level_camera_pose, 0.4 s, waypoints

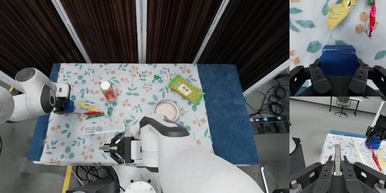R -155 734 70, -92 40 4, -2 -16 99, 8. L -424 842 301, 0 100 -1, 9 -1 -100, 59. Camera 880, 1 92 39, 100 -1 0
R461684267408540504498484599008 L394710325500600499509499400059

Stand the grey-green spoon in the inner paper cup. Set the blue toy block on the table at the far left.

R459691270408539504498485599003 L394711325500600499509499400026
